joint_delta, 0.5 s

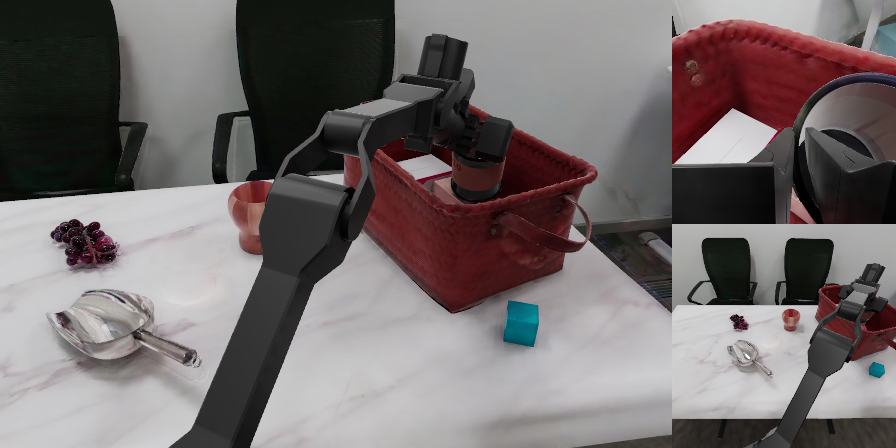R joints -57 142 131 -17 0 4, 380 -579 172, 48 -74 -46, -85 -52 -5, 5. Camera -263 9 529, 74 -42 -53, -49 -87 0

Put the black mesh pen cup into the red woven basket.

R500504498508500500513
